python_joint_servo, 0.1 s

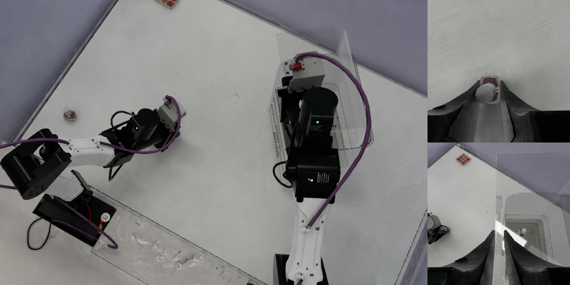R joints 27 101 143 -63 -10 -5, 370 -91 468, 75 56 -36, 61 -79 2, 10. L joints -24 78 21 24 -2 -2, 305 176 34, 77 -30 -57, -36 -93 0, 23. Camera -108 -178 1449, 29 16 -94, 48 -88 0
right.servo_j([0.470, 1.765, 2.499, -1.106, -0.183, -0.088])
right.gripper.move(0.010)
left.servo_j([-0.423, 1.367, 0.364, 0.411, -0.029, -0.028])
left.gripper.move(0.023)

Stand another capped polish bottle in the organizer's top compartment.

right.gripper.move(0.004)
left.servo_j([-0.424, 1.355, 0.370, 0.391, -0.030, -0.028])
left.gripper.move(0.000)
